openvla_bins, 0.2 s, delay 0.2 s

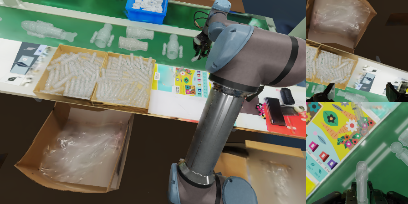R 270 -273 997, -10 49 87, -61 -72 33, 22. L -456 -50 356, -21 0 98, -97 15 -21, 88. Camera 757, 11 -48 -87

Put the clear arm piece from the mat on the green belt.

128 128 128 128 128 128 0 128 128 128 128 128 128 255
